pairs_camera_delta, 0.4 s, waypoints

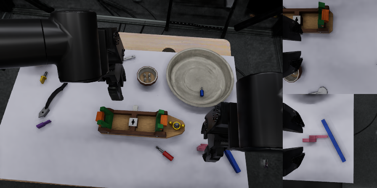R 189 147 664, 0 42 91, -7 91 -42, 34. L -64 -16 700, 14 42 90, 9 -91 41, 25. Camera 759, 0 -41 -91

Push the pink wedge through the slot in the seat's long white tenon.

R: position x=+0 y=+4 z=+5 rotation rx=-0.2 ry=+0.1 rz=+0.0 grip=-1 | L: position x=+0 y=+0 z=+0 grip=+1
